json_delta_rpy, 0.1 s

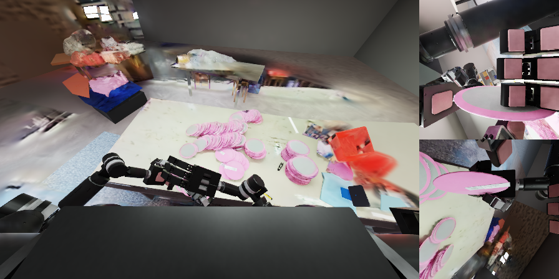R 332 130 346, -38 87 -30, 78 48 41, 101, tips -31 88 165, 25 193 213, 21 220 189, 22 239 159. L 401 183 242, 59 -81 1, 48 36 80, 3, tips -17 -100 155, -31 -101 123, -40 -119 99, -37 -135 73. Base. Camera 108 -2 932, 65 0 -76, 0 -100 0

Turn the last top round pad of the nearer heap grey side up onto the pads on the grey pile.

{"left": {"position": {"x": 0.9, "y": -4.3, "z": 1.9}, "rotation": {"roll": -1.1, "pitch": 1.1, "yaw": 0.6}, "grip": 0.01}}
